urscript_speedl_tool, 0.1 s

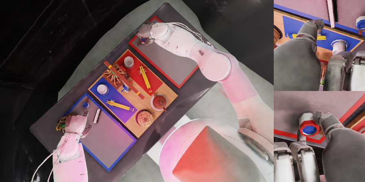R 41 974 400, -1 100 0, 60 0 -80, 28, tips -47 -76 198, -45 -113 199, -25 -78 96, -5 -80 91, 13 -87 81. L -260 860 -85, 0 100 0, -30 0 95, 45, tips -50 68 198, -49 122 198, -27 76 99, -5 79 94, 13 84 84. Camera 1010, 0 100 9, 100 0 0

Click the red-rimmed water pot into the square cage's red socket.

speedl(in_tool([-0.008, 0.001, 0.003, 0.00, 0.00, 0.00]), a=5) # right
rq_move(209) # right
set_thumb([0.000, 0.000, 0.000]) # right
set_index([0.000, 0.000, 0.000]) # right
set_middle([0.000, 0.000, 0.000]) # right
set_ring([0.000, 0.000, 0.000]) # right
set_little([0.000, 0.000, 0.000]) # right
speedl(in_tool([0.000, 0.000, 0.000, 0.00, 0.00, 0.00]), a=5) # left
rq_move(126) # left
set_thumb([0.000, 0.000, 0.000]) # left
set_index([0.000, 0.000, 0.000]) # left
set_middle([0.000, 0.000, 0.000]) # left
set_ring([0.000, 0.000, 0.000]) # left
set_little([0.000, 0.000, 0.000]) # left
